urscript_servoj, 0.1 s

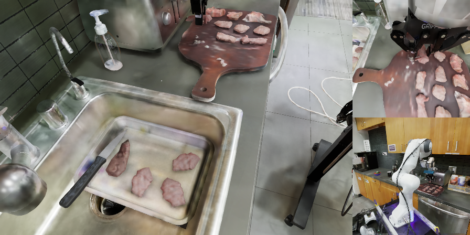R joints 11 24 11 -112 -8 135 9, 574 223 86, -1 -1 -100, 28 -96 0, 34. Camera 252 797 422, 39 -49 -78, -83 -56 -7
servoj([0.1965, 0.4201, 0.1843, -1.9526, -0.1328, 2.3616, 0.1594])
rq_move(157)

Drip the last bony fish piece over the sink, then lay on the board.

servoj([0.1495, 0.4015, 0.1738, -2.0300, -0.1214, 2.4444, 0.1002])
rq_move(255)
